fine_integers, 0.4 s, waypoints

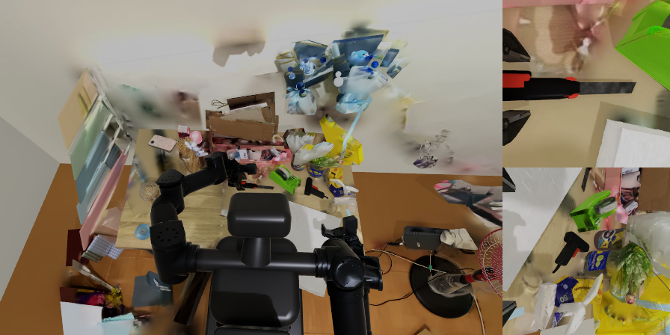R 251 -335 141, 80 20 -57, 24 -97 0, 107. L 479 82 20, -2 -34 -94, -100 7 0, 57. Camera -130 -4 1318, 48 3 -88, 4 -100 -2
25067,-33463,14093,-26665,-3240,-13947,10660,47883,8173,2003,19487,-21020,3507,5689

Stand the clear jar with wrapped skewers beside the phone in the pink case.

25067,-33463,14093,-26665,-3240,-13947,10660,47089,9512,8050,20229,-20464,3814,5903
